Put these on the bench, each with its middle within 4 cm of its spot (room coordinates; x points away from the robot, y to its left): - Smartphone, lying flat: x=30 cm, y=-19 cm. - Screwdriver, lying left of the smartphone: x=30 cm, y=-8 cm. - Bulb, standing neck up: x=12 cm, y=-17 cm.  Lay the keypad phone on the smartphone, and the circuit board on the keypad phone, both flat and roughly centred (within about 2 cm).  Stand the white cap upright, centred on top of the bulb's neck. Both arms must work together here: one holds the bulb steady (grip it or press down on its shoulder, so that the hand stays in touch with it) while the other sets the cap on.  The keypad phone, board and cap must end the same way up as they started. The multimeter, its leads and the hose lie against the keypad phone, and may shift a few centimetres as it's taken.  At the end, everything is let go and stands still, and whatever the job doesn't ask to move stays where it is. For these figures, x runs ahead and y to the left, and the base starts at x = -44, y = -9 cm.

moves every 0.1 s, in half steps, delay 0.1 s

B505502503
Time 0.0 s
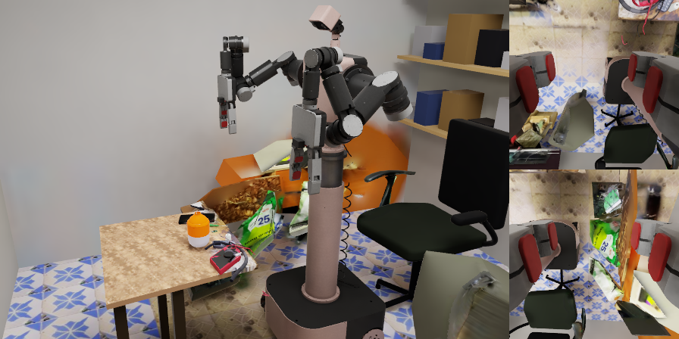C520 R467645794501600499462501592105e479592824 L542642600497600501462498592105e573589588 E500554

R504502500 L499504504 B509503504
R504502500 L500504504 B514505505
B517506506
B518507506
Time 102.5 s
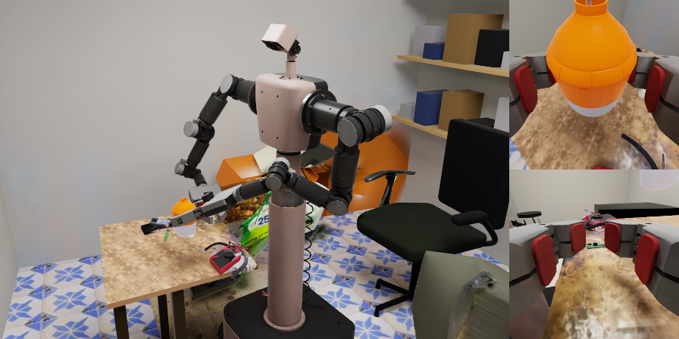C520 R460713681530514406405504470023e442641770 L432684627419547534541503591073e571658598 E500554

R500492504
hold
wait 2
R475500494500510500500e504502505
R404500485499534502500e509498527
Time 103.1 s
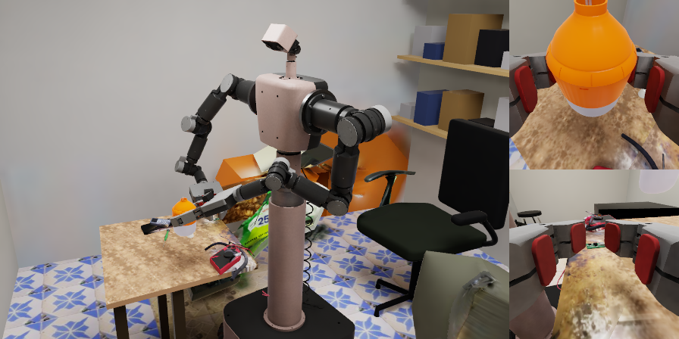C520 R459711682528514405404504472023e438637777 L432684627419547534541503591073e571658598 E500554

R323500489502560501500e512490552
R264500515506578501500e511478568
R259496549507576500500e511474568
R298494567506562499500e512476557
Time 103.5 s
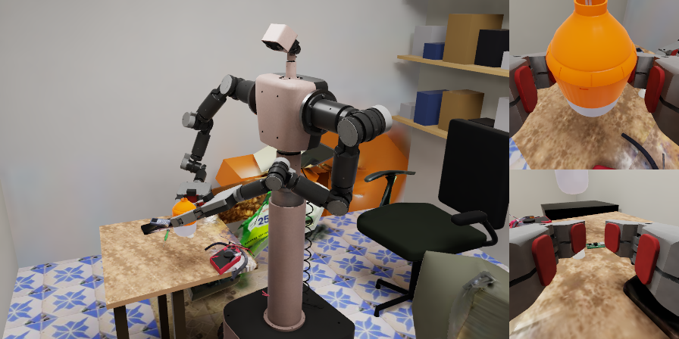C520 R419711682484516403401503517023e440635786 L432684627419547534540503591073e571658599 E500554

R373494552504538500500e508482536
R453496522503514499500e502490515
R492498505
hold
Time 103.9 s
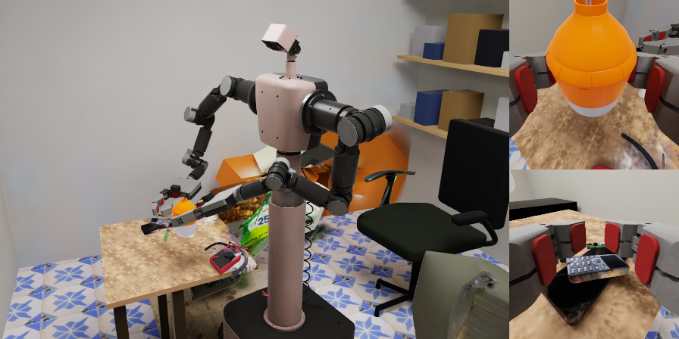C520 R396710690461519410408503540023e441632793 L432684627419547534540503591073e571658599 E500554

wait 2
R499510502
R499522502
R500516500
R501516498
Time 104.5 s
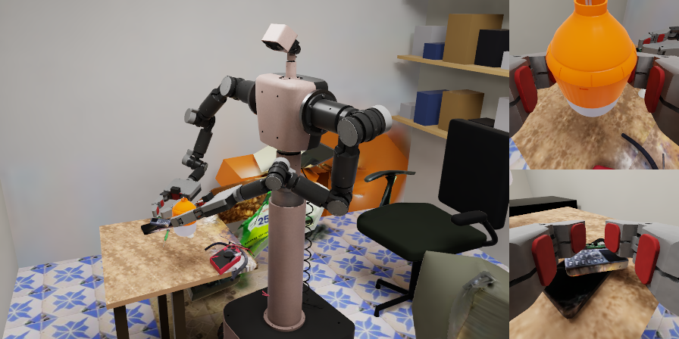C520 R396713691461519410408502540023e442634791 L432684627419547534540503591073e571658599 E500554

R499518497
R499516497
R501506498498502499528
R502500501498502499528
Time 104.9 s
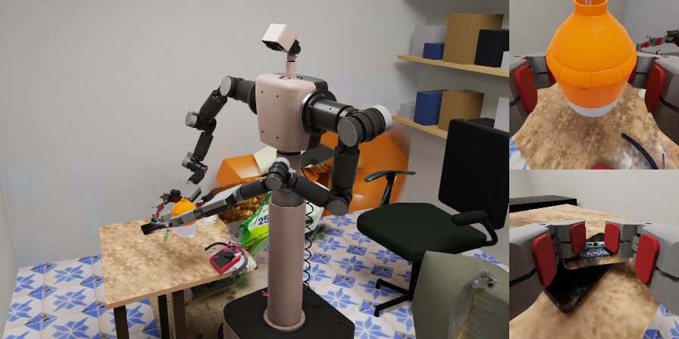C520 R396717691461519410408502540032e444637788 L432684627419547534540503591073e571658599 E500554

R501500503500500500508
hold
R500482500
R502464501
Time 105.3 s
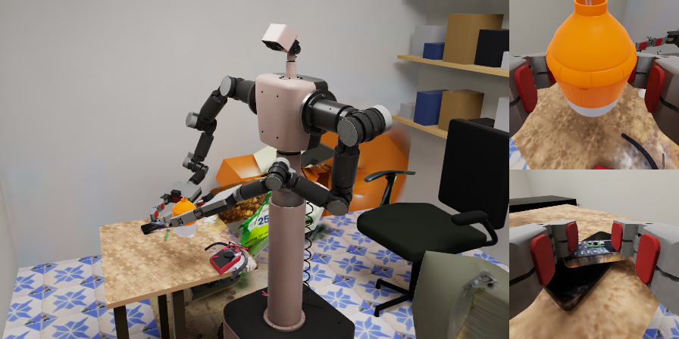C520 R397716690461519410408503540050e444637788 L432684627419547534540503591073e571658599 E500554

R501468503500500500511
R499478502500500500514
R498484503500500500522
R499484502500500500520
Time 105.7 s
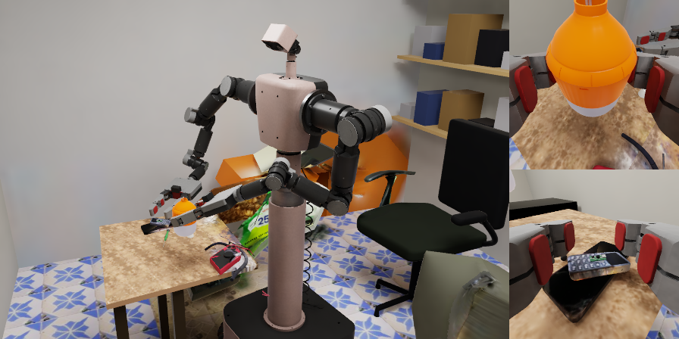C520 R397711690461519410408503540067e442632793 L432684627419547534540503591073e571658599 E500554

R500486500500500500525
R500486500500500500519
R500492500500500500507
hold
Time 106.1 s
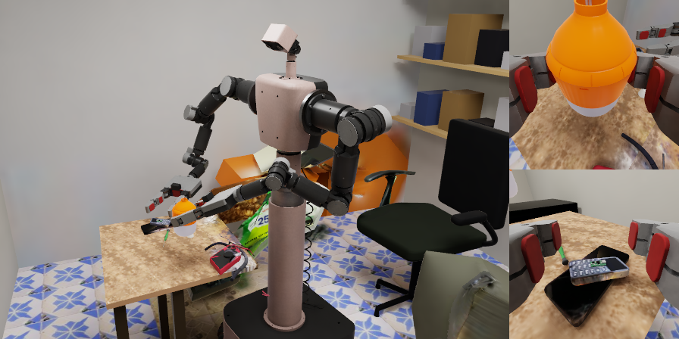C520 R397708690461519410408504540097e441630795 L432684627419547534540503591073e571658599 E500554

hold
hold
hold
hold
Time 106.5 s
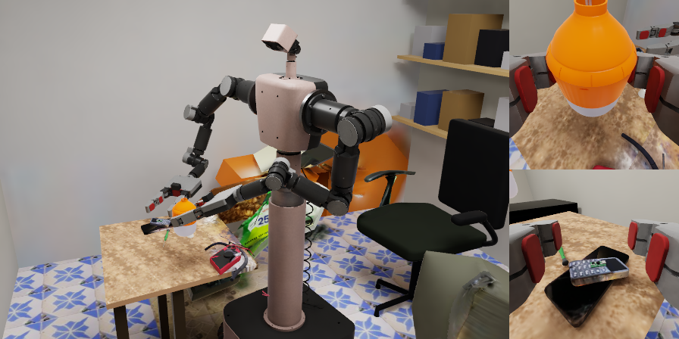C520 R397708690461519410408504540098e441630795 L432684627419547534540503591073e571658599 E500554

hold
hold
hold
hold
